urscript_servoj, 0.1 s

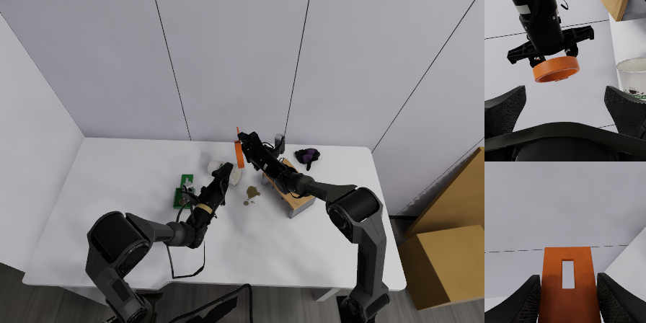R joints 30 116 -69 -8 -35 91, 492 7 213, 80 58 -16, -11 -13 -99, 43. L joints -45 99 -30 -20 -62 -73, 353 60 212, 89 -44 -10, -3 15 -99, 99. Camera -116 30 977, 56 -2 -83, -2 -100 1
servoj([0.5285, 2.0189, -1.2055, -0.1464, -0.6104, 1.5862]) # right
rq_move(144) # right
servoj([-0.7772, 1.7302, -0.5305, -0.3492, -1.0860, -1.2816]) # left
rq_move(3) # left

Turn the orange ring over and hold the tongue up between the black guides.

rq_move(172) # right
servoj([-0.7732, 1.7633, -0.5708, -0.3399, -1.1085, -1.4100]) # left
rq_move(1) # left
